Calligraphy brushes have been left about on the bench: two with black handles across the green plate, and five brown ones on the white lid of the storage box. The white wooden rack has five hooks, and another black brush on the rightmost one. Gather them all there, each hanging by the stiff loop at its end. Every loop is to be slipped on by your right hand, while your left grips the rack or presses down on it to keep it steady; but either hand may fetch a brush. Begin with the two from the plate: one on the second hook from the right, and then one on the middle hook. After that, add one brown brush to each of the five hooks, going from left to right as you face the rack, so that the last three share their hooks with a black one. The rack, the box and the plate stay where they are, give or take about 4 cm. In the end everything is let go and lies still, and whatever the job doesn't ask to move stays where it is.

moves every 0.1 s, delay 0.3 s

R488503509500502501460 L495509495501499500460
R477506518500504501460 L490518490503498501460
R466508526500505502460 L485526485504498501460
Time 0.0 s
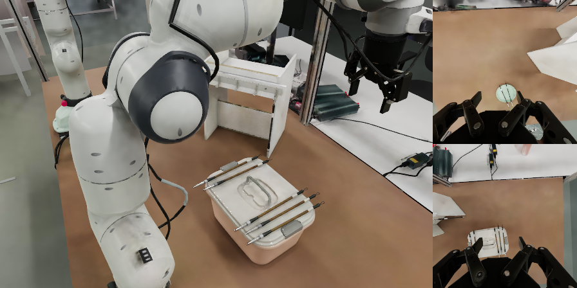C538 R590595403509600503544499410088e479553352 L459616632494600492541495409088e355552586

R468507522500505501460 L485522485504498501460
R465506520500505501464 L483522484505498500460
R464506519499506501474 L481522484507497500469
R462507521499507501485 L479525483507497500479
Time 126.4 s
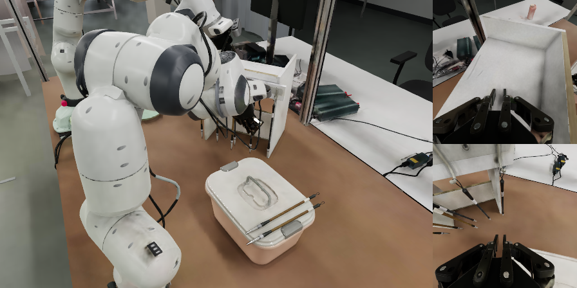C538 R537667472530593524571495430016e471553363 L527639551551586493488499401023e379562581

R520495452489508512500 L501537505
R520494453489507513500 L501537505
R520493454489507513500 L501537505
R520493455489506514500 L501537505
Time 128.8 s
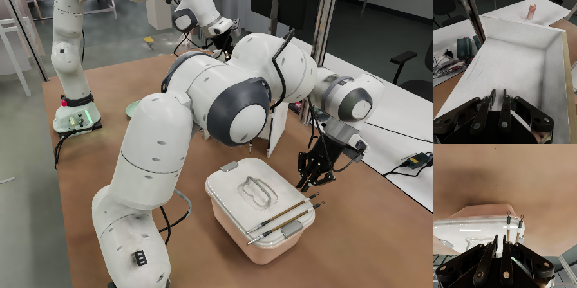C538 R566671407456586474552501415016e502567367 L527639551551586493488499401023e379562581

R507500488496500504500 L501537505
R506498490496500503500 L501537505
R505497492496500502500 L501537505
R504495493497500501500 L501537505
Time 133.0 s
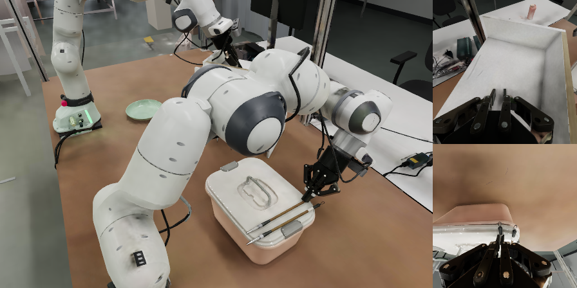C538 R569676403450581469553500415007e508574370 L527639551551586493488499401023e379562581

R469445552514506502493 L501537505
R469455551513506500493 L501537505
R471464547511506499493 L501537505
R472471542510506499493 L501537505
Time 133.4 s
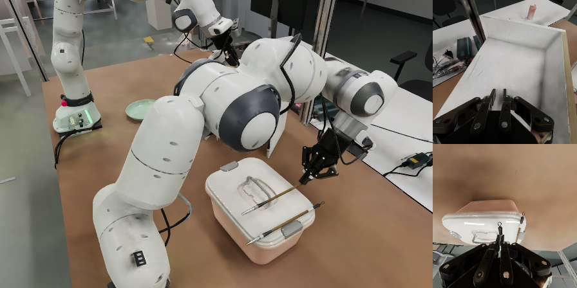C538 R564661413448583479550510414007e505570369 L527639551551586493488499401023e379562581

R479481530507505499493 L501537505
R480485530508505498493 L501537505
R479486534509505496493 L501537505
R476485540510505495493 L501537505
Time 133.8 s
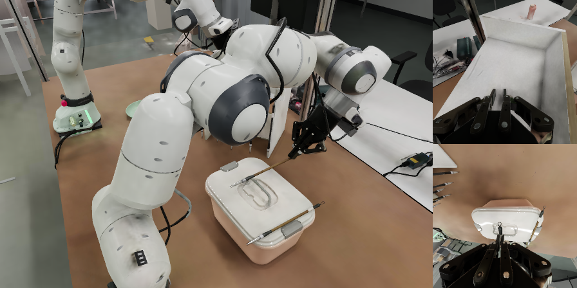C538 R557650426448585488548518414007e500566368 L527639551551586493488499401023e379562581

R479488531508504495493 L501537505
R477488531509504494493 L501537505
R477489534510504493493 L501537505
R475489539511505492493 L501537505
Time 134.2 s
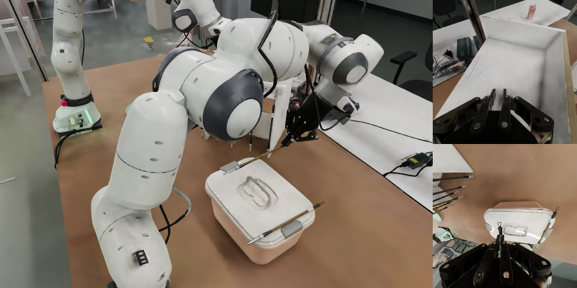C538 R553646436450587495548523415007e497564368 L527639551551586493488499401023e379562581

R478491529509505493493 L501537505
R477493530509504492493 L501537505
R477494533510503490493 L501537505
R475494538512503489493 L501537505
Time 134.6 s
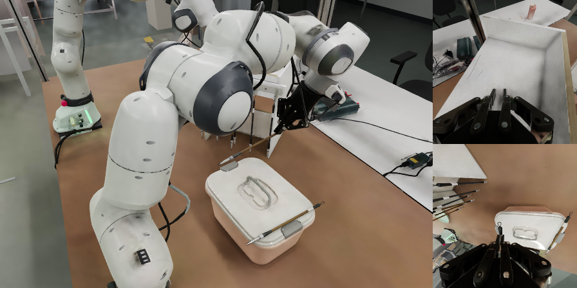C538 R549643447456590503549527417007e492561367 L527639551551586493488499401023e379562581

R473495541513502486493 L501537505
R472496541514502485493 L501537505
R475497532512502486493 L501537505
R476499529512501485493 L501537505
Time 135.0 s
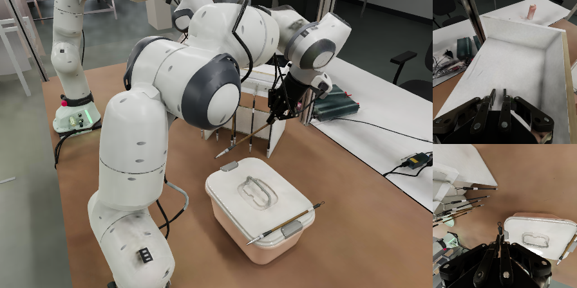C538 R544641459466593512553529420007e486558366 L527639551551586493488499401023e379562581

R478501529513500483493 L501537505
R479504529514498480493 L501537505
R480507527514497479493 L501537505
R482509521514495477493 L501537505
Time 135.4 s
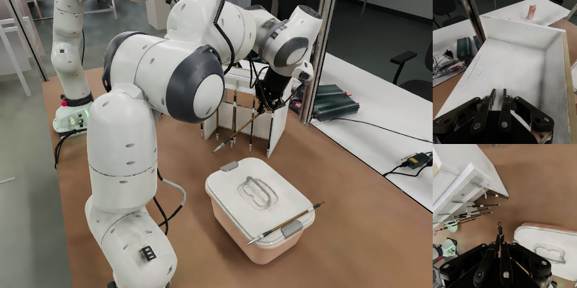C538 R539640472480595523559530425007e479555365 L527639551551586493488499401023e379562581

R486510516514494477493 L501537505
R489511511513492476493 L501537505
R491511508512492476493 L501537505
R493512505512491476493 L501537505
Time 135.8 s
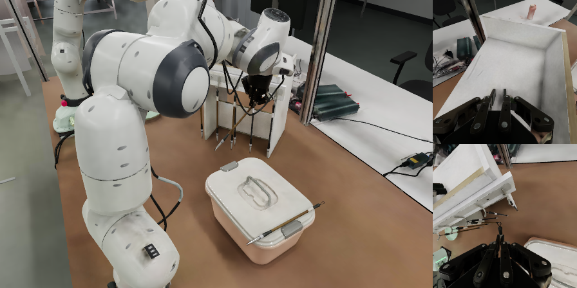C538 R534642485498593537568528433007e473554363 L527639551551586493488499401023e379562581

R494512503512491476493 L501537505
R496512501512490477493 L501537505
R498511499511490478493 L501537505
R499509496508493483493 L501537505
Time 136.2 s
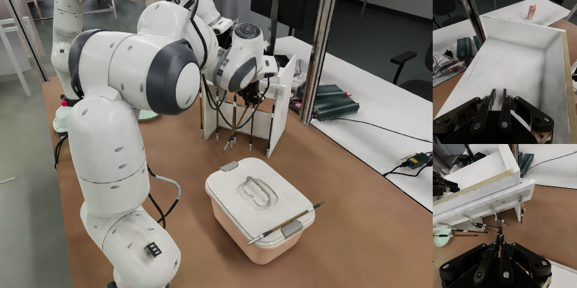C538 R532646492515586549579519442007e470553363 L527639551551586493488499401023e379562581

R501508496506494487493 L501537505
R503506498505495489493 L501537505
R504504500505496490493 L501537505
R504505501505496491493 L501537505
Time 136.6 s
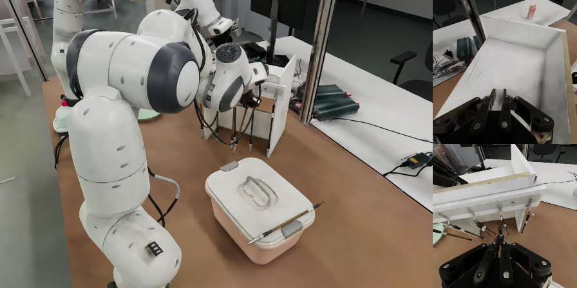C538 R531649494525578558586509451007e469553364 L527639551551586493488499401023e379562581

R504506501505497492493 L501537505
R504505501504497493493 L501537505
R503503498503498494493 L501537505
R502501496503499496493 L501537505
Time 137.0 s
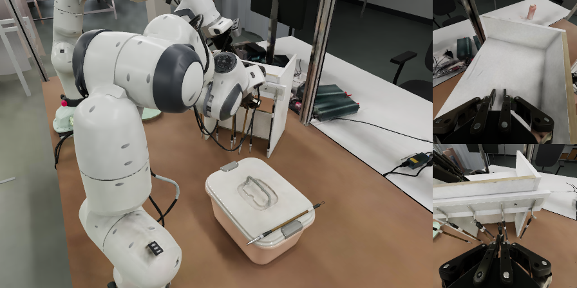C538 R532651496528573562589504455007e471554365 L527639551551586493488499401023e379562581

R500499495502500497493 L501537505
R500499494 L501537505
R499498494 L501537505
R499498494 L501537505
